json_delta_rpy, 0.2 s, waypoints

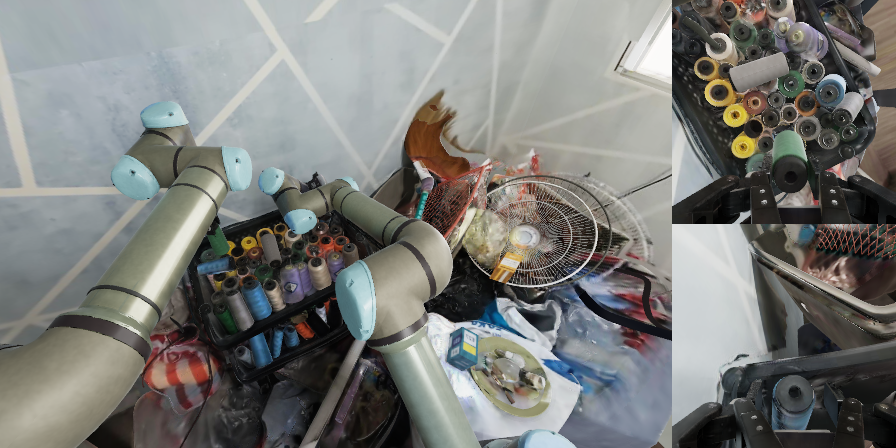R 790 25 116, 41 -49 -77, -90 -33 -28, 61. L 560 331 302, 2 0 -100, -100 9 -1, 36. Camera -50 47 905, 69 -4 -72, -10 -99 -3

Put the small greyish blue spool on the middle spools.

{"right": {"position": {"x": 0.5, "y": -0.5, "z": -6.5}, "rotation": {"roll": 0.1, "pitch": 0.3, "yaw": -0.4}, "grip": 0.03}, "left": {"position": {"x": 0.1, "y": 0.3, "z": 0.0}, "rotation": {"roll": 0.0, "pitch": 0.0, "yaw": 0.2}, "grip": 0.00}}
